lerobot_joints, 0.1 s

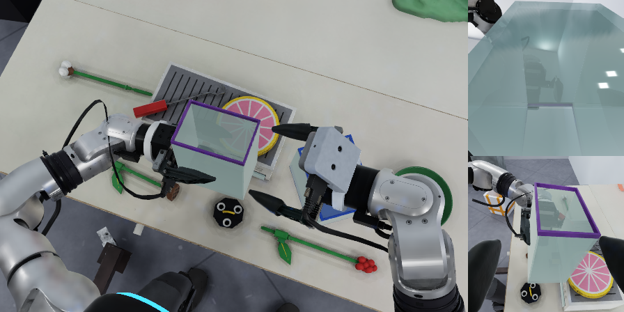R joints -87 -58 26 3 60 51 67, 274 -6 308, -6 94 -35, 100 6 -1, 81. L joints -42 71 -43 -1 93 10 58, 276 68 211, 15 -96 24, 98 11 -18, 68. Camera 135 -28 827, 24 11 -96, 44 -90 0
{"right_j1.pos": -87.0, "right_j2.pos": -58.1, "right_j3.pos": 25.6, "right_j4.pos": 2.8, "right_j5.pos": 60.4, "right_j6.pos": 50.8, "right_j7.pos": 67.4, "right_grip.pos": 99, "left_j1.pos": -42.4, "left_j2.pos": 71.1, "left_j3.pos": -42.6, "left_j4.pos": -1.3, "left_j5.pos": 92.8, "left_j6.pos": 9.9, "left_j7.pos": 57.7, "left_grip.pos": 83}

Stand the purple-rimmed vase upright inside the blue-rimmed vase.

{"right_j1.pos": -87.4, "right_j2.pos": -58.2, "right_j3.pos": 25.1, "right_j4.pos": 3.2, "right_j5.pos": 60.6, "right_j6.pos": 51.0, "right_j7.pos": 67.4, "right_grip.pos": 100, "left_j1.pos": -46.1, "left_j2.pos": 70.2, "left_j3.pos": -42.5, "left_j4.pos": 2.1, "left_j5.pos": 98.6, "left_j6.pos": 11.7, "left_j7.pos": 62.2, "left_grip.pos": 34}
